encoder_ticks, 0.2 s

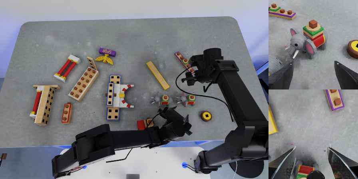R joints 0 94 77 -52 -5 -10, 376 -293 122, 32 9 -94, 18 -98 -4, 45. L joints -73 127 79 19 -31 -16, 231 -229 67, 68 -59 -43, -65 -76 1, 61. Camera 5 -8 847, 41 0 -91, -1 -100 0
2051,3116,2926,1453,1986,1936,45,1213,3491,2947,2263,1693,1872,61

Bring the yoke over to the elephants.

2034,3174,2977,1476,1956,1881,46,1213,3491,2947,2263,1693,1872,61
